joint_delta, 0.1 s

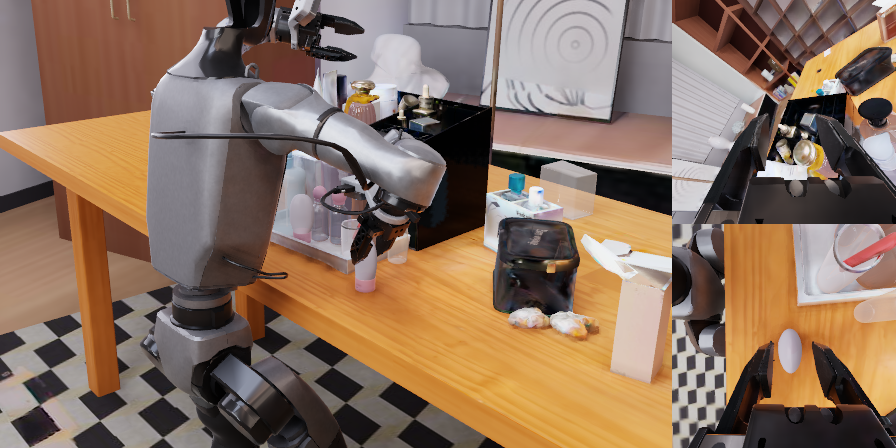R joints -30 -73 37 -42 25 46 50, 171 -110 57, -3 46 -89, 100 3 -2, 42. L joints -50 67 9 -28 -29 40 -49, 321 104 340, 66 -73 -18, -61 -38 -69, 50. Camera -593 -972 530, 59 73 -35, 78 -63 1

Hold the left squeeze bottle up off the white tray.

R468398385456610504568500 L502505497507508507505500
